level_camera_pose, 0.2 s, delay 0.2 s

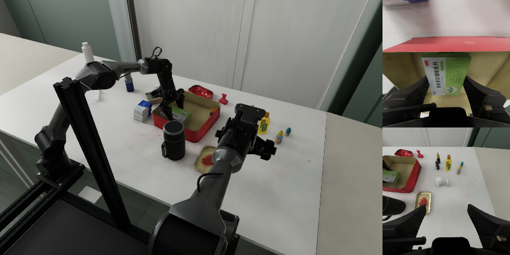R 166 508 489, 28 76 58, 90 0 -43, 97. L -69 657 830, 22 97 -14, 53 0 85, 73. Camera 703, 0 67 74, 100 0 0
R541627372528576558590500457097 L483664458522597486553500585073

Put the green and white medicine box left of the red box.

R541627372528576558590500457096 L482661458521597487552500585068
